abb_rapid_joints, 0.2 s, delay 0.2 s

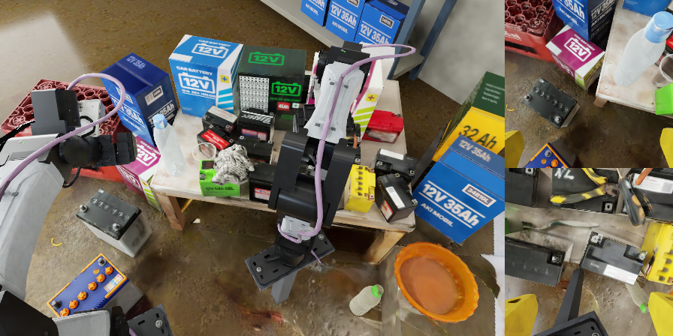R joints -48 74 71 -76 -5 -22, 169 -377 258, 19 -7 -98, -43 -90 -2, 77. L joints -20 75 68 -43 1 0, 333 82 299, 61 -24 -76, -36 -93 0, 94. Camera -204 2 850, 51 -27 -82, -47 -88 0
T_ROB_R: MoveAbsJ [-48.0,73.9,70.7,-76.4,-5.4,-22.1], vmax, fine, tool0;
T_ROB_R: g_MoveTo 76.8;
T_ROB_L: MoveAbsJ [-20.3,74.8,68.4,-42.9,0.8,0.3], vmax, fine, tool0;
T_ROB_L: g_MoveTo 94.4;

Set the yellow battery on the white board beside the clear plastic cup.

T_ROB_R: MoveAbsJ [-59.6,80.4,66.4,-71.0,-3.6,-27.2], vmax, fine, tool0;
T_ROB_R: g_MoveTo 77.5;
T_ROB_L: MoveAbsJ [-27.0,81.6,63.9,-22.3,0.0,-0.2], vmax, fine, tool0;
